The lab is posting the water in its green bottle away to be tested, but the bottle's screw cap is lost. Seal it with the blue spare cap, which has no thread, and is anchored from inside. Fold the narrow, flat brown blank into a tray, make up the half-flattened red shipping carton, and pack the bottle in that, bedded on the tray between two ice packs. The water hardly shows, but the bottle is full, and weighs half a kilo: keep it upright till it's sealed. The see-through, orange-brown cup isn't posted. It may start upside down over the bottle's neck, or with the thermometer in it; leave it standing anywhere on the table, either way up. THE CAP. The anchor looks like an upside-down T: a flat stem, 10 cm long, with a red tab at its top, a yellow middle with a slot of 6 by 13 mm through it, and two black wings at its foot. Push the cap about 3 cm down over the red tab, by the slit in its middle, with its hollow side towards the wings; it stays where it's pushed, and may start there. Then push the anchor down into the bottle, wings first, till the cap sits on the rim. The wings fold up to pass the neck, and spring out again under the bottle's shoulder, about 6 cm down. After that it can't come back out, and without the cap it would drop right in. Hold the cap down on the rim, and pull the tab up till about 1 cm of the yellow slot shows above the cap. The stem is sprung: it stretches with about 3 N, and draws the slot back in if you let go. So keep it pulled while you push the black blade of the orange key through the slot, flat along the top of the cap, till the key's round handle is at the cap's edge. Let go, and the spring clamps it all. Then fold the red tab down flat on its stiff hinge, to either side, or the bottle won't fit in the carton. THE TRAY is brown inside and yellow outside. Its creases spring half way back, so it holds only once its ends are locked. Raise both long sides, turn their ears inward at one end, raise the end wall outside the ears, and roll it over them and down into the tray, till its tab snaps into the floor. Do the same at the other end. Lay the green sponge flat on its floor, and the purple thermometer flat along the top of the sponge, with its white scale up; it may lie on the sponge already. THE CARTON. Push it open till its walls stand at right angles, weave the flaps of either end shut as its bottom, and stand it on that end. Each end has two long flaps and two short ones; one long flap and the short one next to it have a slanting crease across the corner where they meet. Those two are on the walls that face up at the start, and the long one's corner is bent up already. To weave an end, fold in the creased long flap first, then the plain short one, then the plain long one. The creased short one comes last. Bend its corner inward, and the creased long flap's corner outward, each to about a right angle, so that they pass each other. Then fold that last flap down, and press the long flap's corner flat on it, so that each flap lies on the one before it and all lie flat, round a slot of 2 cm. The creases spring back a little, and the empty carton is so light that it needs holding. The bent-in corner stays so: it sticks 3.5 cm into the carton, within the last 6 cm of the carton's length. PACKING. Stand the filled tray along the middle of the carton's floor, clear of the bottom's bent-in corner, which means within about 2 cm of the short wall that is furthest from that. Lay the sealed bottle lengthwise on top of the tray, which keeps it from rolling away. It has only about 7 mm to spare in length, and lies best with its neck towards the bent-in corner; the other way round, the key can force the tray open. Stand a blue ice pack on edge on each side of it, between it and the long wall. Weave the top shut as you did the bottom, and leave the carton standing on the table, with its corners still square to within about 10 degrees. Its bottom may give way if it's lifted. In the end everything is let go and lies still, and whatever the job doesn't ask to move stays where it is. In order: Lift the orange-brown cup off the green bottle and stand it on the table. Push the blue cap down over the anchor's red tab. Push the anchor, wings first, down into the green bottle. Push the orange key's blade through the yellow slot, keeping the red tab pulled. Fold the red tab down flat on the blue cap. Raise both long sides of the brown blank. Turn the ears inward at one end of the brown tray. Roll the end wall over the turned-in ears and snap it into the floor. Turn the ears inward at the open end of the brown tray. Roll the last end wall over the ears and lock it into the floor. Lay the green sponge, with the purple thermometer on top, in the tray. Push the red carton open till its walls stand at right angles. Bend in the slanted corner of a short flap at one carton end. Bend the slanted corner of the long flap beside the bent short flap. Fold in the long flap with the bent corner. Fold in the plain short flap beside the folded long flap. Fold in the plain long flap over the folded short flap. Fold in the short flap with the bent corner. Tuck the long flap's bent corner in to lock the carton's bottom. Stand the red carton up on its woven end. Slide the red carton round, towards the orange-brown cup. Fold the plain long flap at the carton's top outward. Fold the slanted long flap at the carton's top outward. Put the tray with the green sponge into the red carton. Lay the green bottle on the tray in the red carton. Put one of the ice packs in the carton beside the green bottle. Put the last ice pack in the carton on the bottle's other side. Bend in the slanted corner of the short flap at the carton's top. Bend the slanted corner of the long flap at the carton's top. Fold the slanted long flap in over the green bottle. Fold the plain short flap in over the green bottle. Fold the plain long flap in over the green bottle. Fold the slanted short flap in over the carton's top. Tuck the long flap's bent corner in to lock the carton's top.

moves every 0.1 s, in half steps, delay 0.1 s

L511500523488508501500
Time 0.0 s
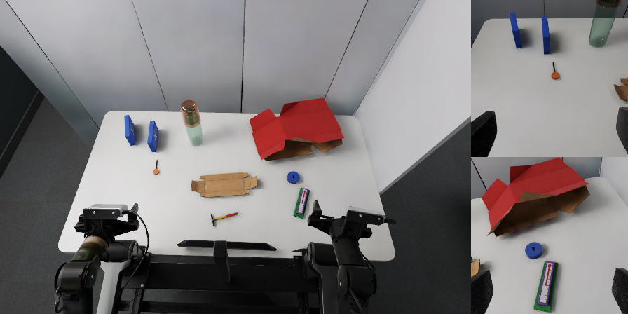C559 R569679317510547588598512482094 L413683318499552585600495504094

L522500547474518501500
L533496570468524504500
L540486580472526503500
L531484565482520503500
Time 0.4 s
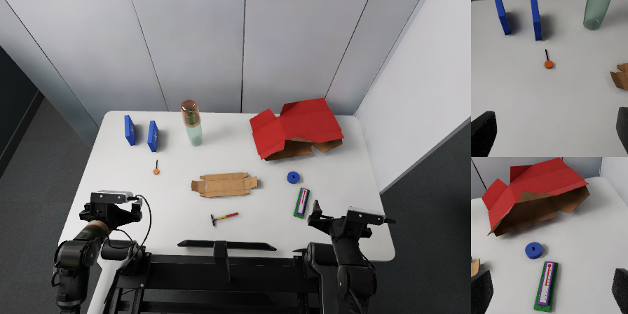C559 R569679317510547588598512482094 L416685325504565576600497497094

L533486564486518501500
L535488570488516501500
L542486582488518501500
L533486560494514500500
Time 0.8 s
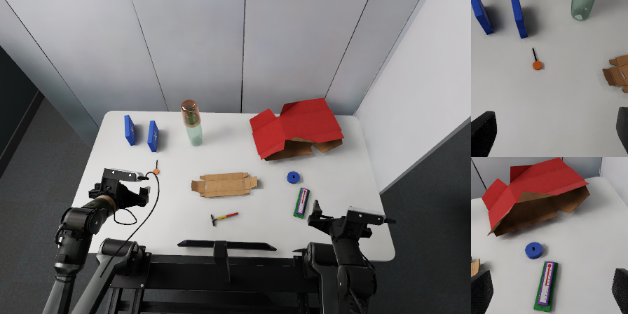C559 R569679317510547588598512482094 L420684336509574567599498488094

L533486560498512498500
L535488568500510498500
L542488582498512500500
L533488560500508498500
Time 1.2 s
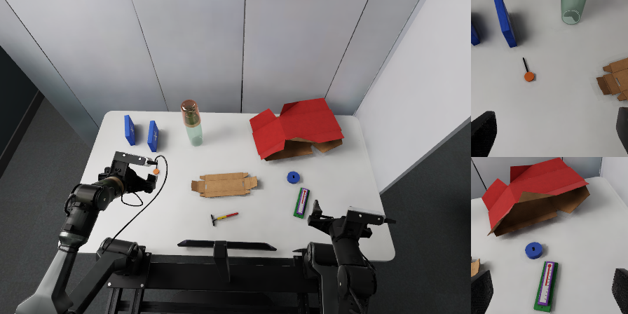C559 R569679317510547588598512482094 L425683346513577563598498482094

L531486563504506498500
L533488568506506498500
L540486584506508498500
L531488563506506498500
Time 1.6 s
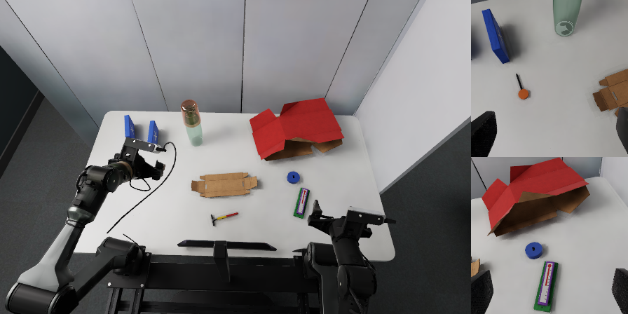C559 R569679317510547588598512482094 L430683356515577562598498478094

L531486563508506498500
L537488568508506498500
L544484582510508498500
L533486560510506498500
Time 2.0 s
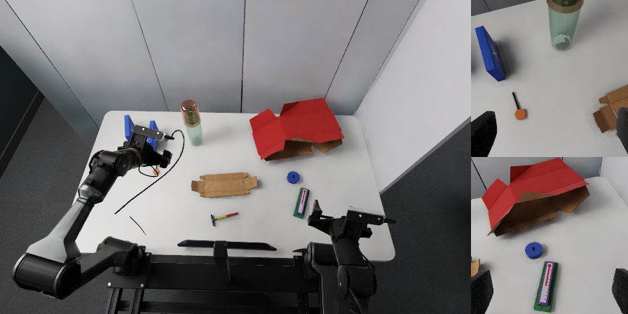C559 R569679317510547588598512482094 L434683367517577562597499476094

L533488560510506498500
L537488568512506497500
L542486584514506495500
L533486560512504495500
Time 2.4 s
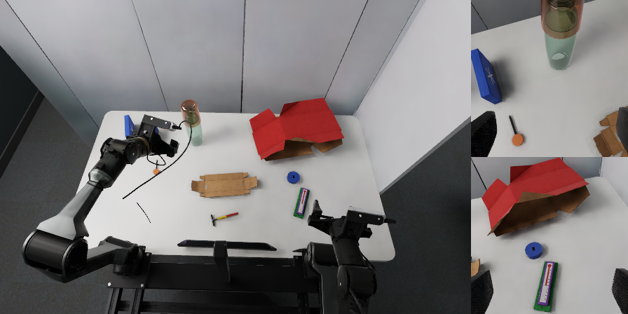C559 R569679317510547588598512482094 L438683377518574564596499474094

L533484560512504495500
L537484568514506495500
L542484576516506495500
L535486558514504495500
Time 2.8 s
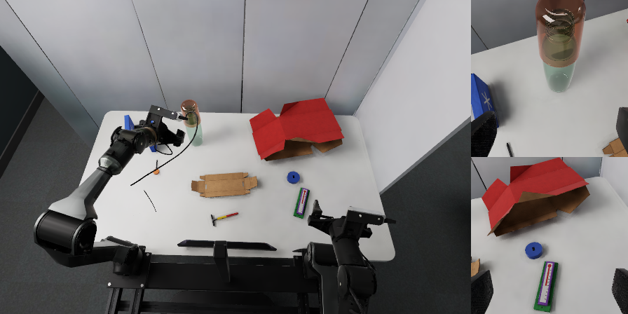C559 R569679317510547588598512482094 L443682388520571568596499472094

L531486551512504495500
L528486547510502496500
L526486545510502496500
L526488539510502496500
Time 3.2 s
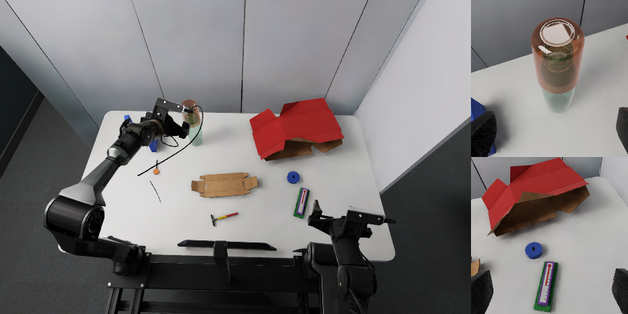C559 R569679317510547588598512482094 L446682396522567571595500470094

L522488531510502498500
L519488527508502498500
L517488523508502496500
L517488523508502496500
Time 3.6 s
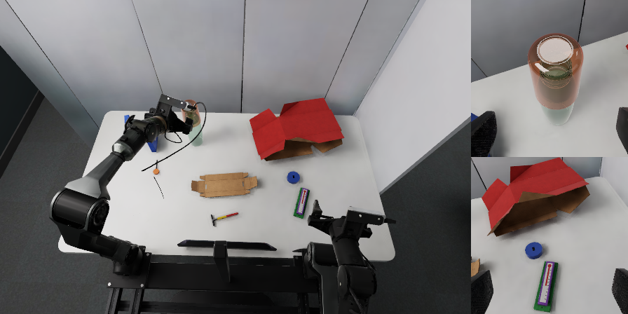C559 R569679317510547588598512482094 L448682400523565572595500470094

L517488523508502498500
L517488523508502498500
L515488515506502498500
L511488511
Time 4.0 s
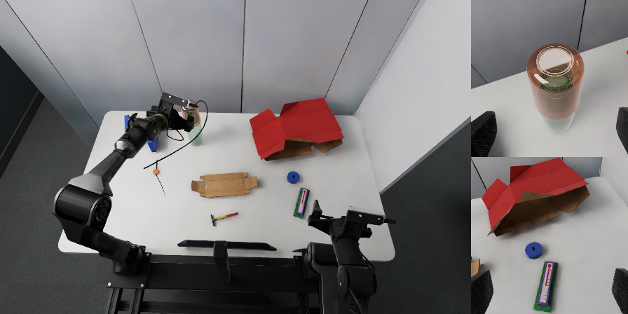C559 R569679317510547588598512482094 L450682403524563574595500469094

L510488508
L510490506
L508492506
L508492506
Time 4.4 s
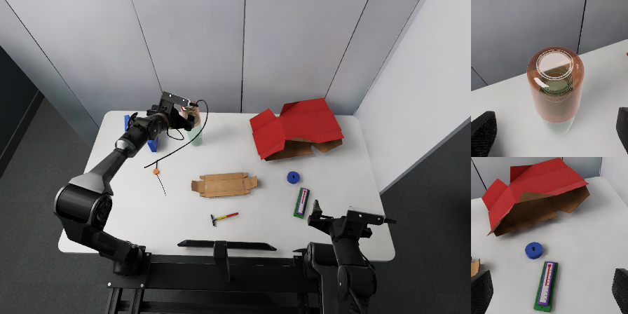C559 R569679317510547588598512482094 L450681404524563574595500469094

L508492506
L508492506
L508492506
L508492506
L508490506
L508492506
L508492506
L508492506
L517508527
L524524547
L527532555
L522524541
L520516535
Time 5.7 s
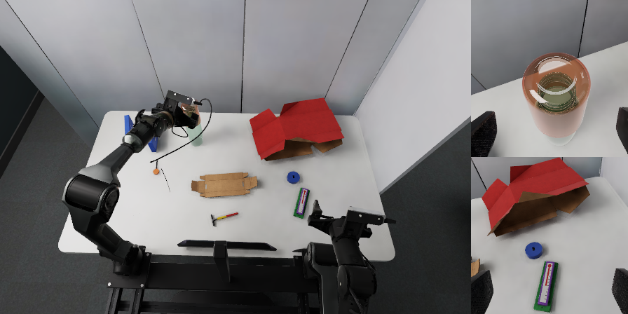C559 R569679317510547588598512482094 L452686410524563574595501469094

L518512531
L518510531
L517510527
L515502517
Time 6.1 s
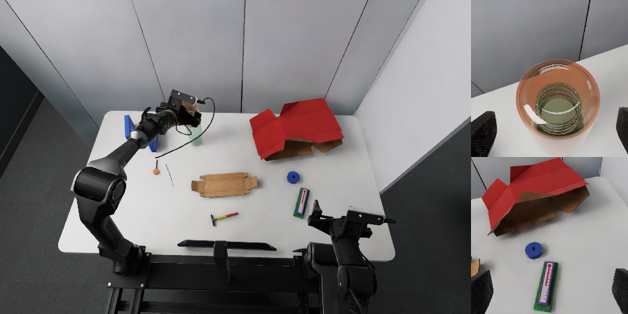C559 R569679317510547588598512482094 L454690415524563574595501469094

L513500515
L513500515
L511502515
L513502515
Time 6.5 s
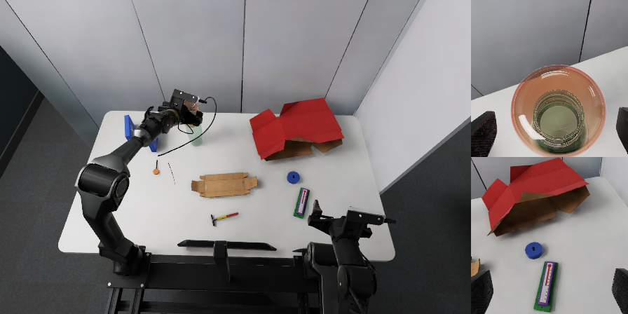C559 R569679317510547588598512482094 L455692417524563574595501469094

L513502517
L511498513
L510496508
L508492504
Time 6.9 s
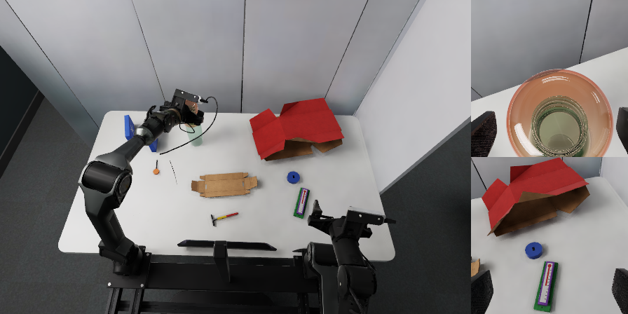C559 R569679317510547588598512482094 L455694419524563574595501469094

L508492504
L508492504
L508492504
L508492504
L508492504
L506494504
L506496502
L504496502
L504496502
L504496502
L504496502
L504496502
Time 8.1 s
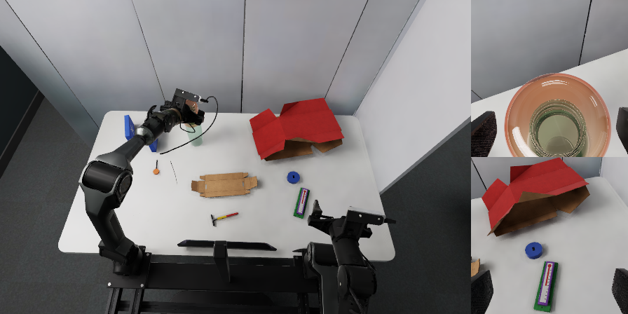C559 R569679317510547588598512482094 L456693419524562574595500469094

L504496502
L504496502
L504496502
L504496500
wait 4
L500498500500500498495
L500498500500500498495
L500500500500500500492
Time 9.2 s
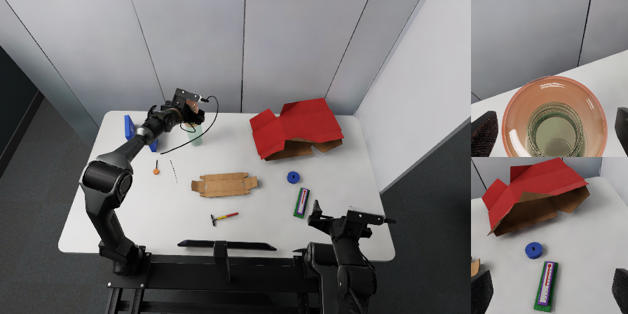C559 R569679317510547588598512482094 L456693419525562574595499469091

L498500500502500502492
L498500500502500500492
L498500500500500500492
L498502498500500502492
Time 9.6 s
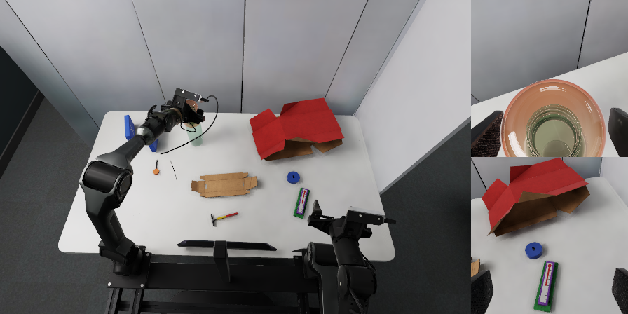C559 R569679317510547588598512482094 L457692420525561575595499469079

L496504498498500502492
L496504498498500502492
L498504498498502502492
L496504498498502502492
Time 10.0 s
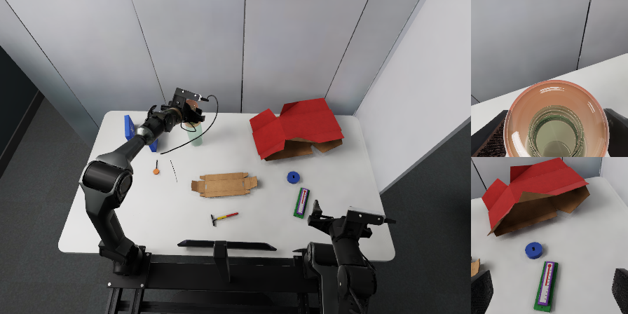C559 R569679317510547588598512482094 L457692420525561575595499469067

L496504498498500502492
L498504496498500502492
L496504496498500502495
L496504498498500500506
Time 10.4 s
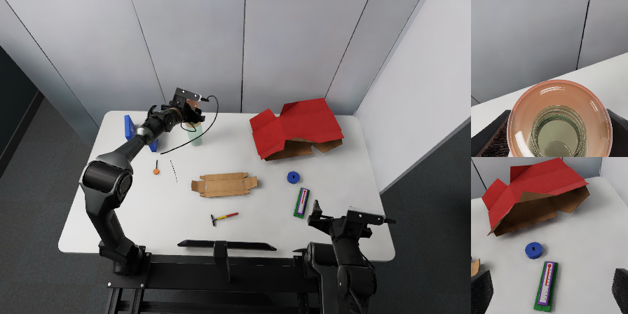C559 R569679317510547588598512482094 L457692420526561575595499468065

L496504498
L496506496
L496504496
L496504498
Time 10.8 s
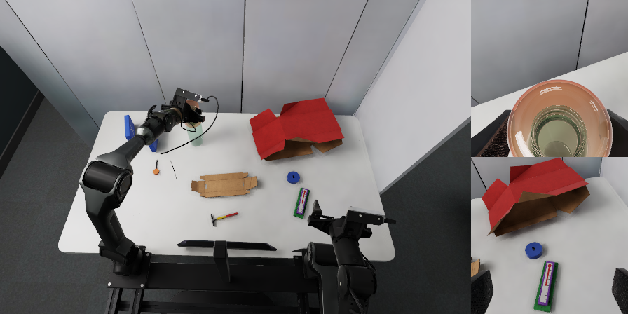C559 R569679317510547588598512482094 L457692420526561575595500467065

L496506496
L496506496
L496506496
L496506496
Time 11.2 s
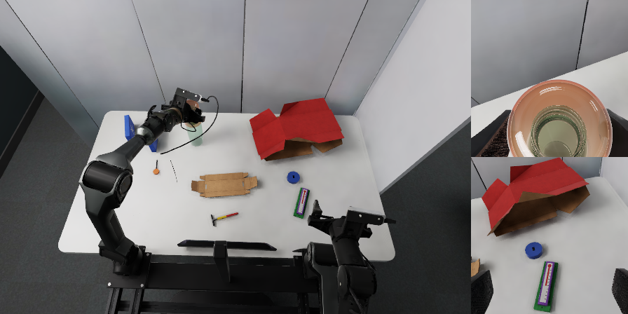C559 R569679317510547588598512482094 L457692420526561575594500467065

L496504496
L496506496
L496506498
L496504496
L496506496
L496490496
L496476496
L496450496
L496424496
L494406496
L492398494
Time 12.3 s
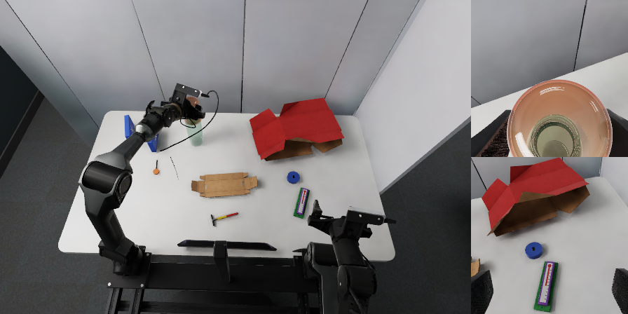C559 R569679317510547588598512482094 L458686420526562574594499467065

L490400492
L488404493
L486434493
L486464495
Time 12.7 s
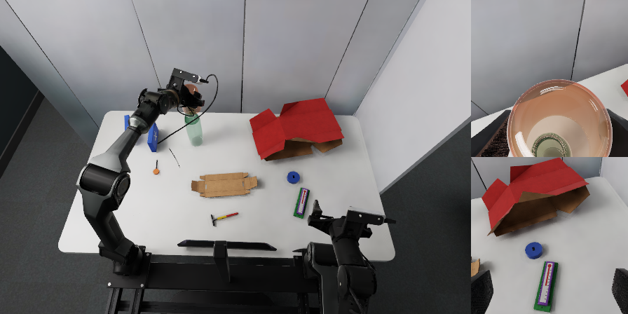C559 R569679317510547588598512482094 L459671420527561574594498467065

L484486497
L484494497
L486492499
L486492499
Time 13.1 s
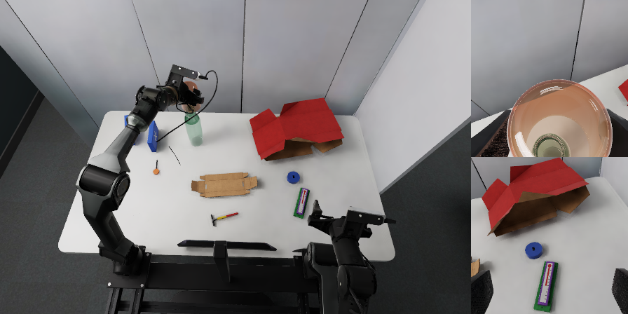C559 R569679317510547588598512482094 L459669419527562574594498467065

L486492499
L486492499
L486492499
L486492499
L488492499
L492492498
L496492498
L500494500
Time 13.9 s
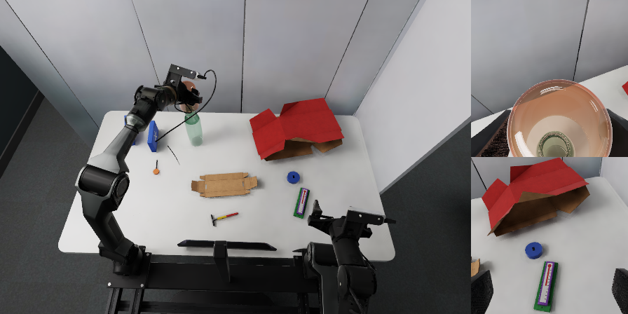C559 R569679317510547588598512482094 L457668419526562574595499468065

hold
hold
hold
hold
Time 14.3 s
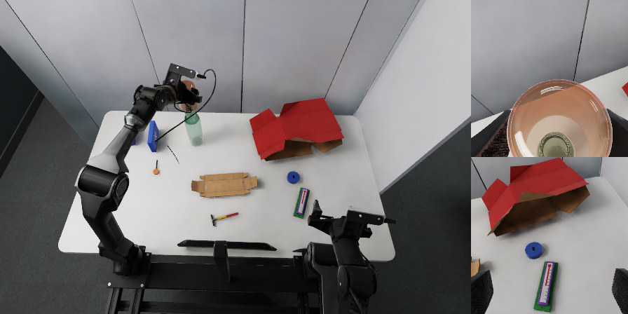C559 R569679317510547588598512482094 L457668419526562574595499468065

L471506489498494500500
L443510479498490500500
L423514472496486500500
L417516472498486500500
L417516472500486498500
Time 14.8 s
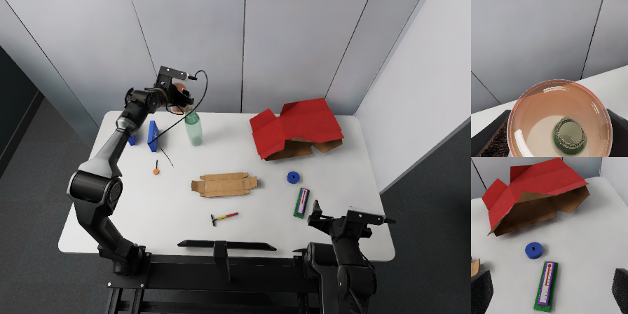C559 R569679317510547588598512482094 L447668416521563575597499474065

L421516472502486498500
L449512480502490498500
L451522482502490498500
L445530481504488498500
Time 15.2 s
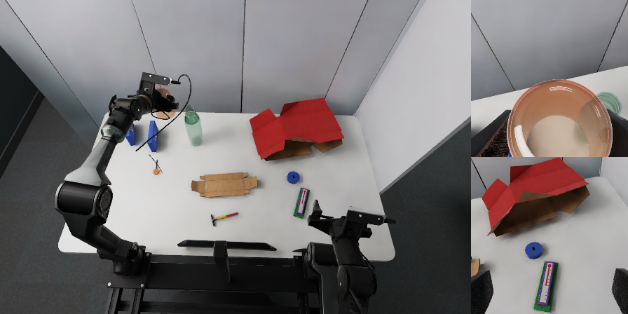C559 R569679317510547588598512482094 L435670411515563576598499481065

L433540475504484498500
L431550477502484498500
L435556479502484500500
L439560479502484500500
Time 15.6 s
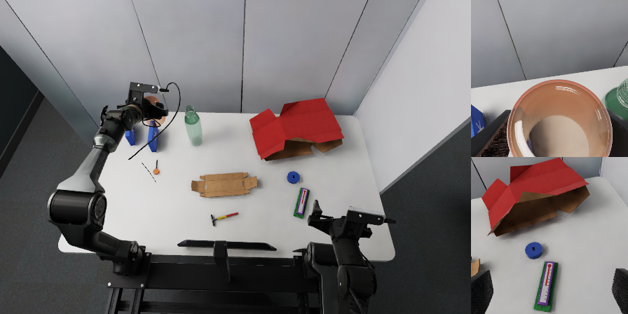C559 R569679317510547588598512482094 L424676407509562578600498490065

L461542486502490500500
L459542486502490500500
L453546484504488500500
L441558481504484500500
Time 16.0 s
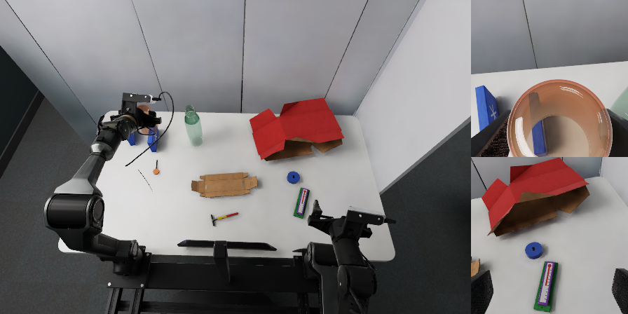C559 R569679317510547588598512482094 L416683404503562578600499497065

L457544486502488500500
L457544486502488500500
L451548484502486500500
L441560479502484502500
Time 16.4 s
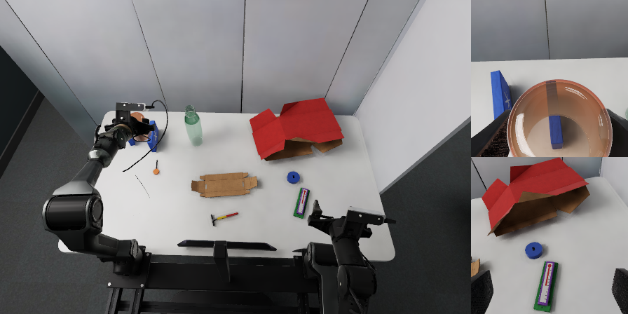C559 R569679317510547588598512482094 L408690401497561579600499504065

L457546484500488502500
L455550482500488502500
L449558480496482502500
L459552484496486502500
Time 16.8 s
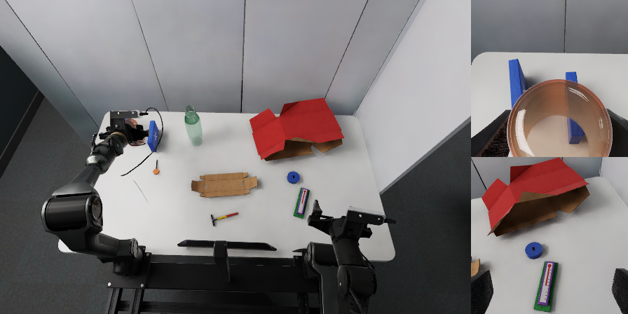C559 R569679317510547588598512482094 L401696398491560580599500512065

L475538489494492500500
L492522496
L496518498
L498518498
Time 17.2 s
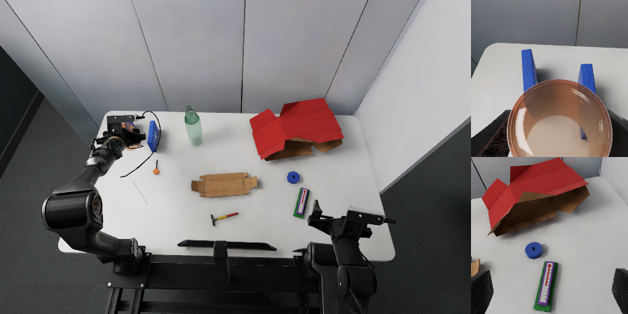C559 R569679317510547588598512482094 L397699397487561579599500516065

L498518498
L498518498
L496518498
L498514498
L498508498
L498506496
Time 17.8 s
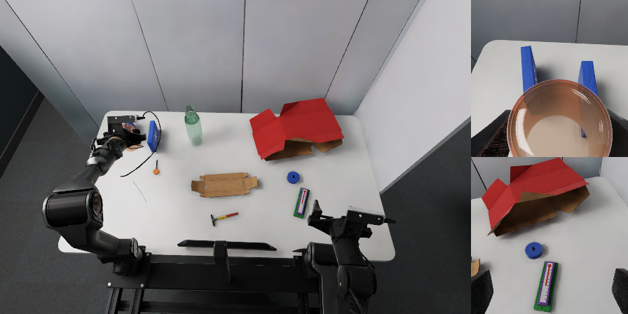C559 R569679317510547588598512482094 L397700397487562578599500516065

L498506498
L498506498
L498506498
L498506498
L498506498
L498506498
L498506498
L500504498
hold
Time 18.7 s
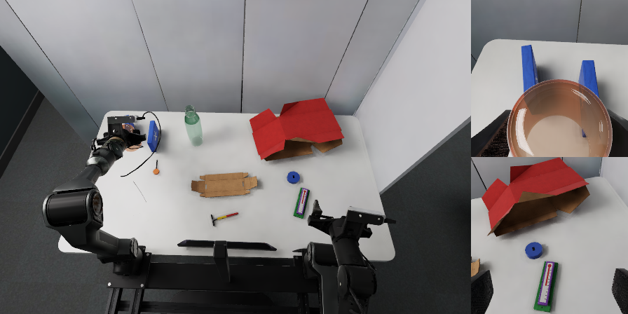C559 R569679317510547588598512482094 L397701397487562578599501516065

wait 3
L480522491500494500500
L457542482502488500500
L461538484502490498500
L457542484502492498500
L453542484504492498500
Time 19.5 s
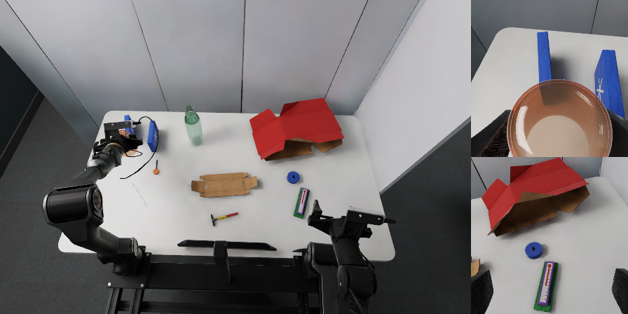C559 R569679317510547588598512482094 L391707394482562576597501523065

L463532488504492498500
L461538486502490498500
L455542484500488498500
L449546482500486500500
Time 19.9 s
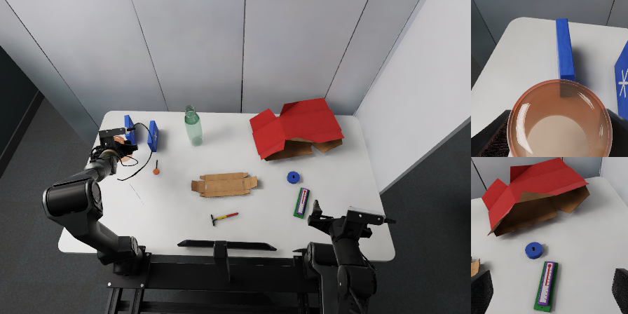C559 R569679317510547588598512482094 L384713391478562576596500528065

L459536486500488500500
L472534491500492500500
L482532495
L486532497
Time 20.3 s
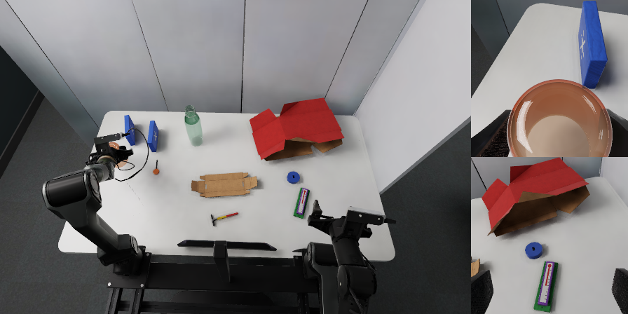C559 R569679317510547588598512482094 L377720389474562574594499534065

L490528496502498500500
L494522498
L498514498
L500514500
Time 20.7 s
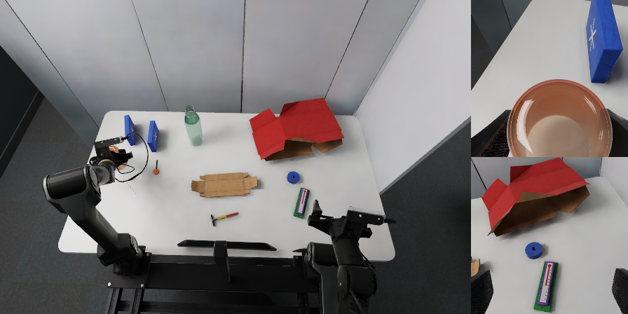C559 R569679317510547588598512482094 L376725388473562574593499536065

L500516500
L500516500
L502518500
L502512500
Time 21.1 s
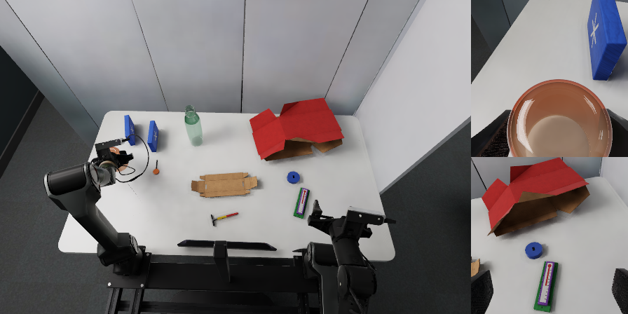C559 R569679317510547588598512482094 L375727388473561574593499536065

L502506500
hold
hold
hold
